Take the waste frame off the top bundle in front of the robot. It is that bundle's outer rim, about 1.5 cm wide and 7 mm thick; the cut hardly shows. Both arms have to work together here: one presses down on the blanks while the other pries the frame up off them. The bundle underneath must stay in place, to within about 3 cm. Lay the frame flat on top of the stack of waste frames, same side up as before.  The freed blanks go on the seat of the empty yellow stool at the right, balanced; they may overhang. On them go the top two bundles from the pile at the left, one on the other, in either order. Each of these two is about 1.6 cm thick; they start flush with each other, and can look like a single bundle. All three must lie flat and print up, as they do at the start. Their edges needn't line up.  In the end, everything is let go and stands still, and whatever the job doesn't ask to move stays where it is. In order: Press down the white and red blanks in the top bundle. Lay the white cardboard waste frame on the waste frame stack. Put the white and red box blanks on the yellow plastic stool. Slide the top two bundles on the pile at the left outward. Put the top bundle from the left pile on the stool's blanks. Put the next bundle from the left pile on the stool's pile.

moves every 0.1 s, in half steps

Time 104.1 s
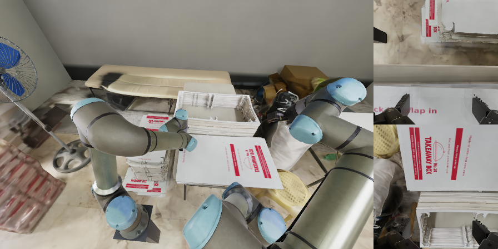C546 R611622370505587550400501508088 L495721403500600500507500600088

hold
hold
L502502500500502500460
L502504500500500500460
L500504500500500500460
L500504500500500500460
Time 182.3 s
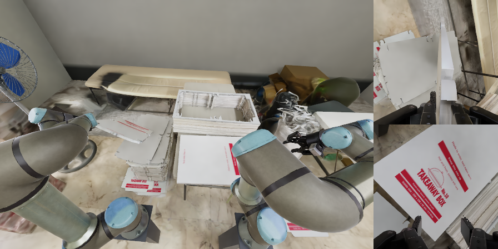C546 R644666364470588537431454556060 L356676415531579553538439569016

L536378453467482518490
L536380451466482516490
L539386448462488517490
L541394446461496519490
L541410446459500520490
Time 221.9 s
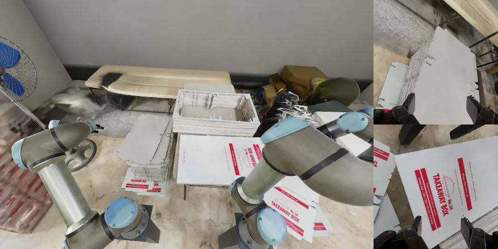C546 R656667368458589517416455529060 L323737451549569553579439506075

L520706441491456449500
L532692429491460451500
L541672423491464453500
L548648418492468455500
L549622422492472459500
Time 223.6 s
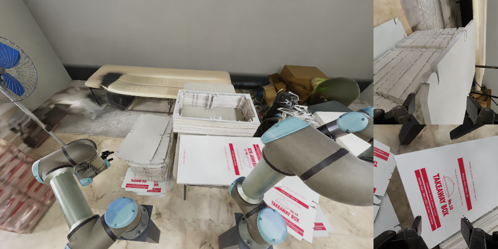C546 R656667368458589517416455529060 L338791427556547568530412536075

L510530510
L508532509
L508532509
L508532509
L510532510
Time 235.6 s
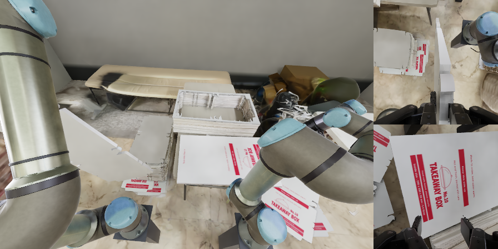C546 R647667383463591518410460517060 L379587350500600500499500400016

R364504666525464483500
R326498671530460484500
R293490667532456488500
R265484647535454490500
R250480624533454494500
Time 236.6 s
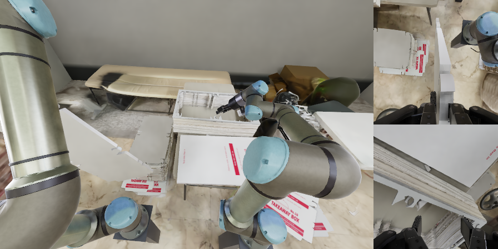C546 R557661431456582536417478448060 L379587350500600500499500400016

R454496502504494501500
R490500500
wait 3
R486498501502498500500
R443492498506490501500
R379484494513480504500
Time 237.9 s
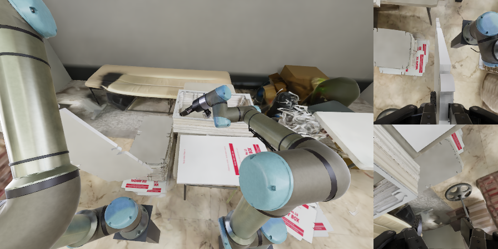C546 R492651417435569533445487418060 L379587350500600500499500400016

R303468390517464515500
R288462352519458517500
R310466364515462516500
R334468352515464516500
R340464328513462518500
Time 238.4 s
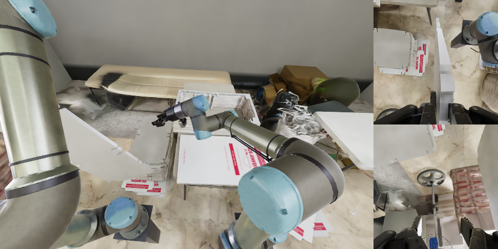C546 R452644389420556520471493405060 L379587350500600500499500400016

R357470343511466516500
R389474354509470515500
R406476357508472513500
R395472326509466515500
R439482391504480509500
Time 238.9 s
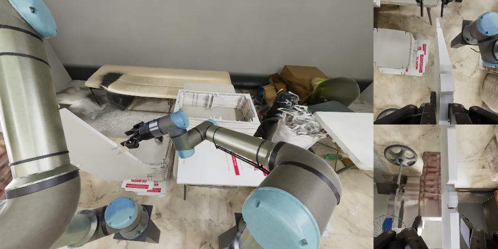C546 R425637353411546503496499400060 L379587350500600500499500400016

R474492450501490506500
R494498489
hold
hold
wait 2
R490506500
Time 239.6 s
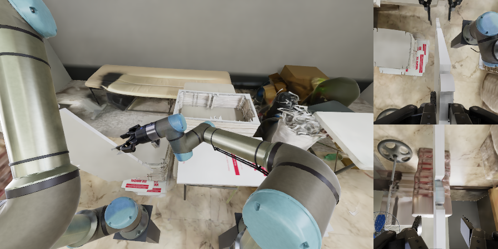C546 R423637349410544500499499400060 L379587350500600500499500400016

R480512502
R472518501
R472518501
R476514500
R476514500
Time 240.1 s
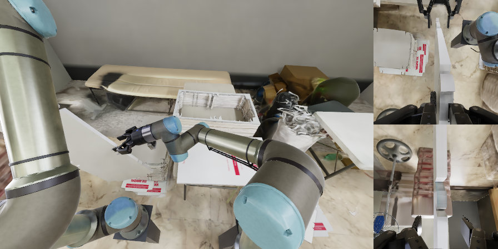C546 R418641349410544500499499400060 L379587350500600500499500400016

R476514500
R472518501502500500500
R472516501
R476514500
R476512500500502500469
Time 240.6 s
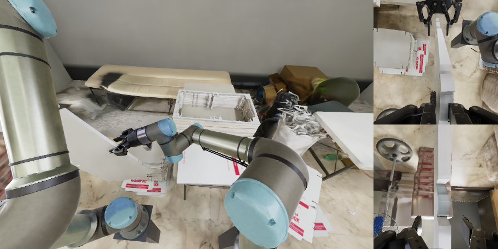C546 R412644350410544501499500400059 L379587350500600500499500400016

R474512501500502500469
R469514500500500500469
R469514500500500500484
R469514500
R469514500
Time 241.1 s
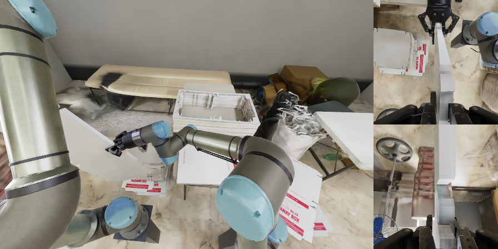C546 R406647350410544501499500400028 L379587350500600500499500400016

R469514500
R469514500
R480508500500500500472
R492504499500500500472
R500500498500500500473
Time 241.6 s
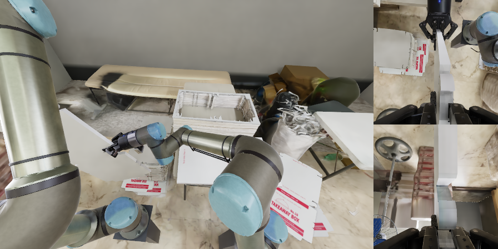C546 R401650350410544501499500400016 L379587350500600500499500400016

R500500500500500500485
R500498500500500500485
R500498500500500500485
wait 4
R510494500501500496490
R522490500501500492490
R531488500500500488490
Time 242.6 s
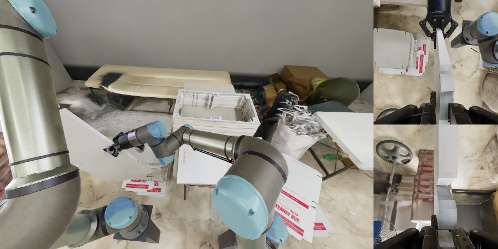C546 R404649350412547501499500400016 L379587350500600500499500400016

R533486500500500488490
R522490500500500490490
R524488500500500490490
R524486500500500490490
R531482500502500487490
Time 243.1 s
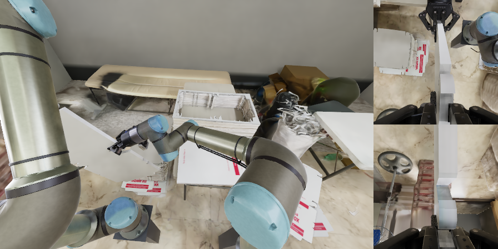C546 R410646349417555501499499400016 L379587350500600500499500400016

R529482503502500487490
R529482501502500487490
R529482501500500488490
R520486500501500492490
R539472503501500482490
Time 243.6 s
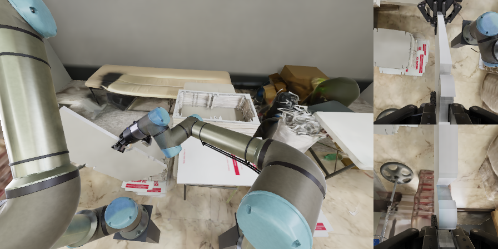C546 R416643349422563500499500400016 L379587350500600500499500400016

R561456501501500471490
R582436501501500459490
R578430502501500461490
R572426503501500459490
R567422502501500461490
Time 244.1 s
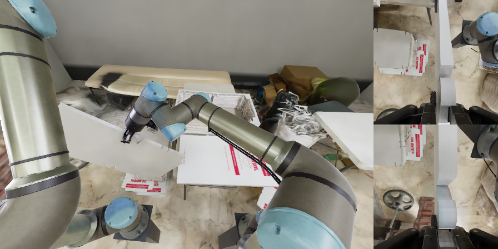C546 R432630349445583500499499400016 L379587350500600500499500400016

R563416501501500461490
R557414500501500461490
R549410501501500461490
R545408500501500459490
R533422500500500467490
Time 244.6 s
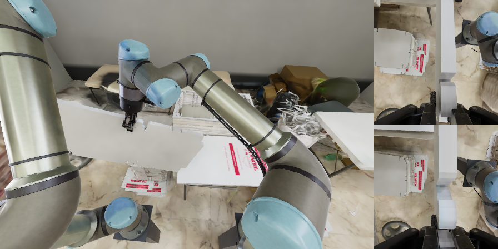C546 R444610349474596500499500400016 L379587350500600500499500400016

R522438500500500476490
R508468501500500490490
R502484502
R498496500
R498496500
R498496500
R498496500
R498496500
R498496500
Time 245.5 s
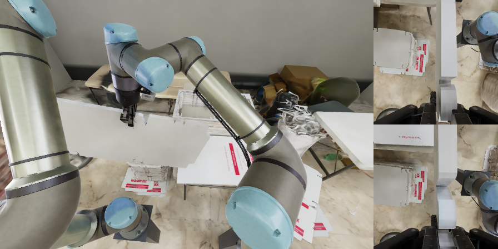C546 R446605349481598500499499400016 L379587350500600500499500400016

R500496500501500494490 L500500500500500500540
R500496500502500487490 L500500500500500500540
R508492501502500475490 L496494499500500500540
R514492501500500469490 L490488500500500500540
R529480501500500476490 L480476500500500500536
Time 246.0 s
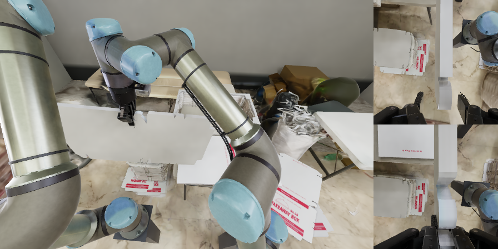C546 R448604349496600500499500400016 L378585350500600500499500400058

R535476500499500486490 L474468501500500500523
R547468499 L465458500500500500510
R551462501 L462452501
R537476501 L472468501
R518488499 L488486500
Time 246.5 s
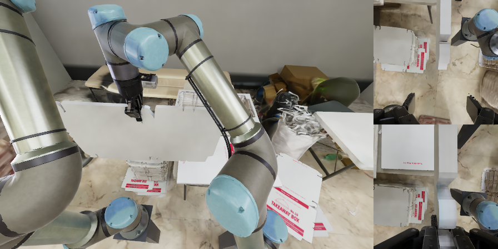C546 R457598349500600500499500400016 L371577350500600500499500400075

hold
hold
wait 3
R508498509
R524498532500506500490
R553496567498514498490
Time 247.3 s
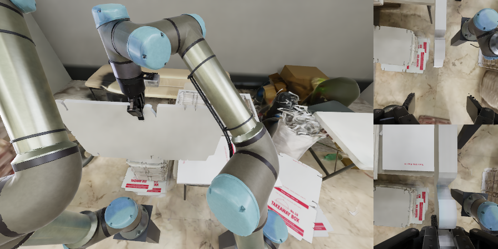C546 R460597352500600500497500400016 L371577350500600500499500400075

R584496600496522499490
R617494625493526497490
R646496642493530497490
R678490648493536497490
R705492649492540499490
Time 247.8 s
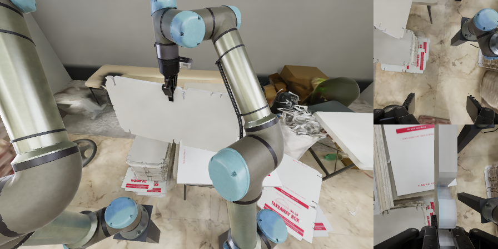C546 R490596382501600495474496404016 L371577350500600500499500400075

R731488636490544502490
R752488620490544502490
R768488599490548502490
R778486575492548503490
R777486544491548506490
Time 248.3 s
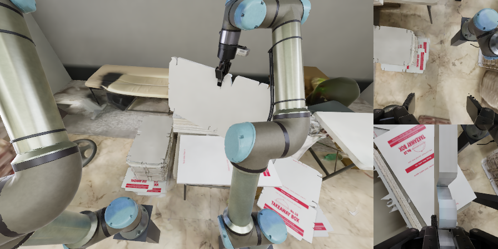C546 R549593406496599489441489420016 L371577350500600500499500400075

R770486517493546507490
R757488493491546508490
R740492476493544507490
R716490458493540507490
R688494451495536507490
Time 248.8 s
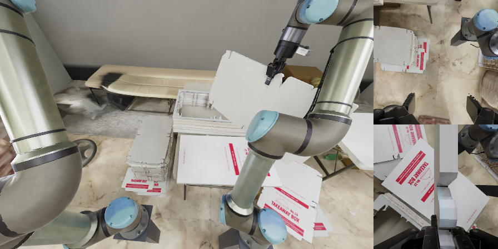C546 R604590402487598487419481445016 L371577350500600500499500400075

R657492447497530507490
R623494451499524504490
R588496459499518504490
R552498474498512502490
R522500488498506502490
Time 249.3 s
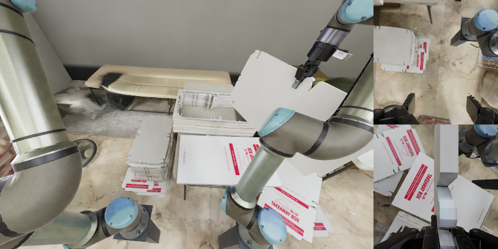C546 R627588393482598488411479458016 L371577350500600500499500400075

R504502499
R500504500
R500504502
R500504502
hold
R521512504498504502490
R581538509499514504490
R669574511499530506490
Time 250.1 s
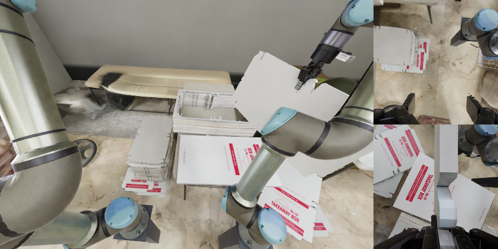C546 R636592394480597489410477464016 L371577350500600500499500400075

R748612497499542508490
R797640465500552510490
R701598463499534508490
R704606436499536508490
R708618406502538510483
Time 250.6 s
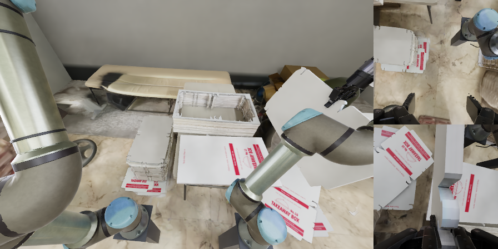C546 R688617386471596497405471493018 L371577350500600500499500400075

R687606412501536508481
R658596408501530506483
R620582413501526508478
R626584401501526506473
R500500500500500500483
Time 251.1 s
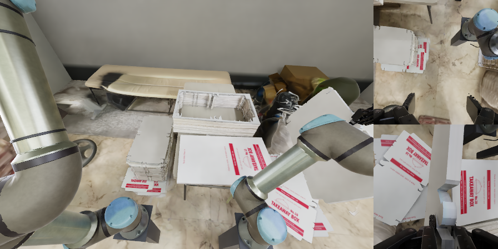C546 R713633372467594502406467509019 L371577350500600500499500400075

R500500500500500500480
R481492520500498500482
R476492523500496500483
R486488511500500500483
R486486511
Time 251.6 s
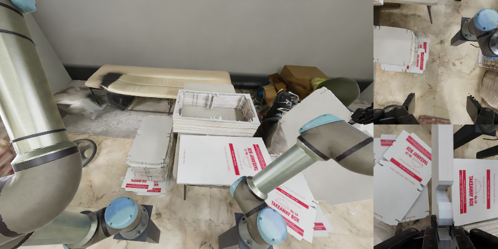C546 R711633374467594502406467509016 L371577350500600500499500400075

R486488511
R493496505
hold
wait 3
R502506500500502500490
R514530501500508502490
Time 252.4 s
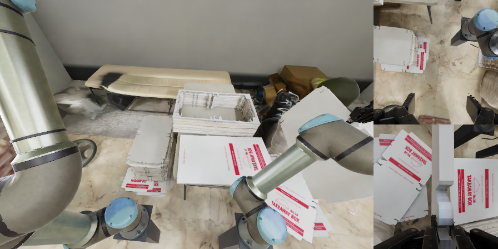C546 R710633375467594502406467510016 L371577350500600500499500400075

R533568500500516502490
R548606495501526504490
R555642490501534506490
R552660484501540508490
R540678476501542508490
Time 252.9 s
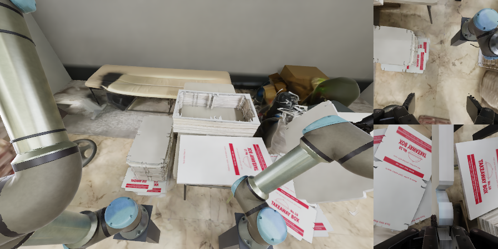C546 R721660374464593511412463531016 L371577350500600500499500400075

R524688467501544508490
R507692462502544510490
R492682459502544510490
R476666460502540510490
R466646460502536510490
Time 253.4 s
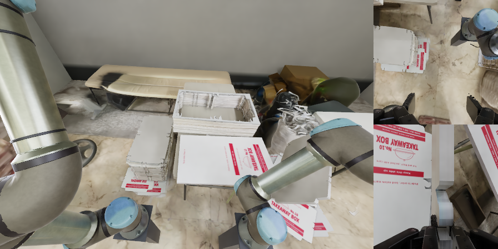C546 R720702365464590524430457557016 L371577350500600500499500400075

R461618466501530508490
R465588474501524506490
R477552484501516504490
R491520494502508502490
hold
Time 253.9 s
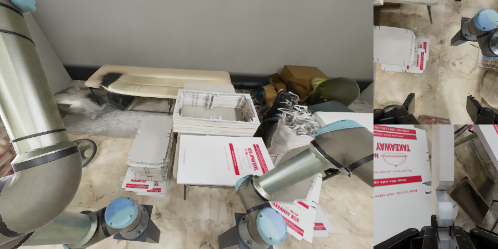C546 R715717360464589530440454566016 L371577350500600500499500400075

hold
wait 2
R505510495
R510520490502500502490
R516528485503500504490
R514528485503500506490
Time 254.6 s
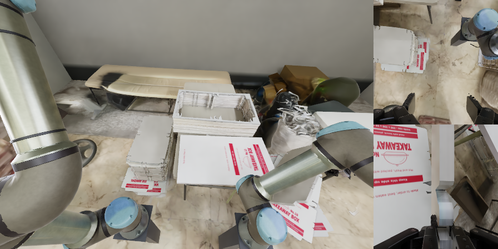C546 R716720359463588531441452565016 L371577350500600500499500400075

R516526485505500503490
R514528485505500503490
R514528485505500503490
R510526488
R514520485505500505490
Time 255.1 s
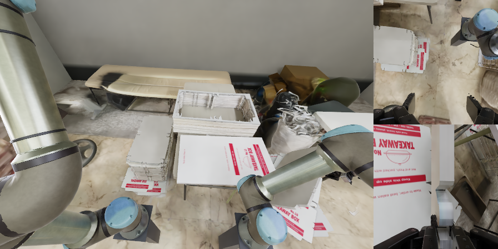C546 R719725355461586534442449564016 L371577350500600500499500400075

R517518483507500507490
R519520480508500509490
R519520480508500509490
R519520480508500509490
R516520479510500508490
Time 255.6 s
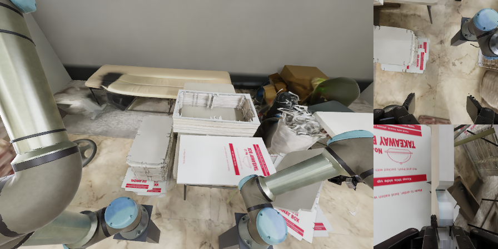C546 R724729351456581539445442560016 L371577350500600500499500400075

R517520481510500508490
R512514488505500507490
R512516488505500507490
R512518486505500507490
R515524481508500509490
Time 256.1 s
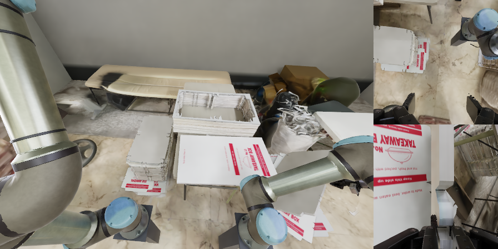C546 R727732347452577543448436557016 L371577350500600500499500400075

R515524481508500509490
R515524481510500508490
R515524481510498508490
R515524483508500509490
R508516490505500505490
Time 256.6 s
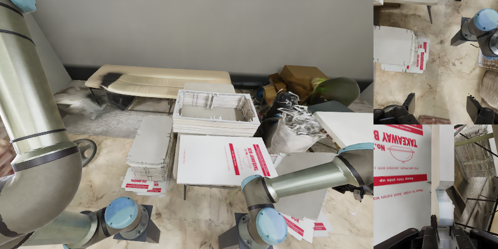C546 R731736343448571548452429552016 L371577350500600500499500400075

R508518488505500505490
R508522486507500507490
R513528483508500511490
R511528484508500509490
R511526484508500509490
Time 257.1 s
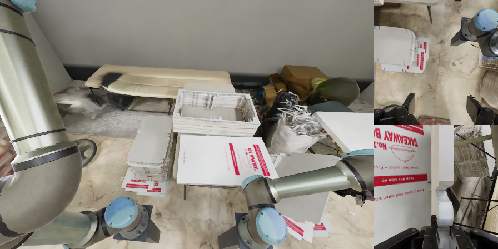C546 R734740340445565552456424548016 L371577350500600500499500400075

R511528484508500509490
R513528483508500511490
R508520488505500507490
R506520489505500507490
R506522489507500507490
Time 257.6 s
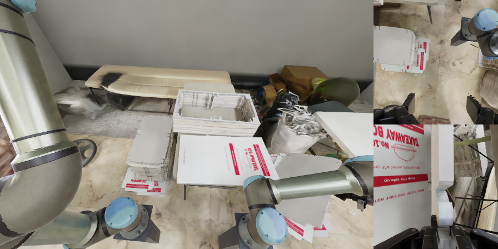C546 R736745337441560555460420544016 L371577350500600500499500400075

R510530486508500509490
R510530486508500509490
R510530486508500509490
R510532486508498509490
R508530486508498509490
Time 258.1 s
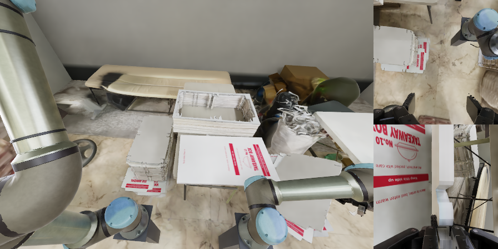C546 R739751334438553558464415539016 L371577350500600500499500400075

R504522491505500505490
R502522491505500505490
R504526491505500507490
R508532488508500509490
R506532487508500509490
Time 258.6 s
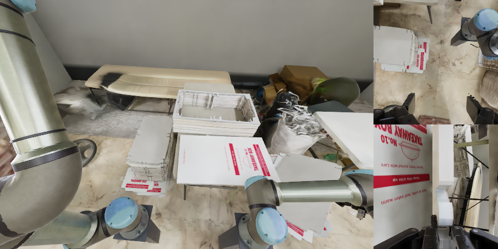C546 R741756332436547561468412535016 L371577350500600500499500400075

R506532489508500509490
R506532489508498509490
R506534489508500509490
R502524491505500505490
R502524491505500507490
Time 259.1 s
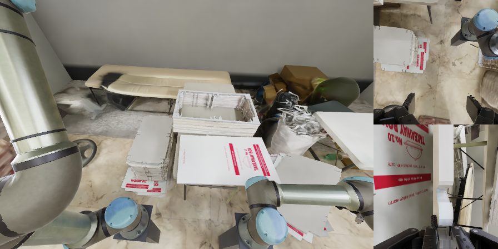C546 R744761329434540563473409530016 L371577350500600500499500400075

R502526491505500507490
R504534491508500509490
R502534491508500509490
R502534491510498508490
R502534491508498509490
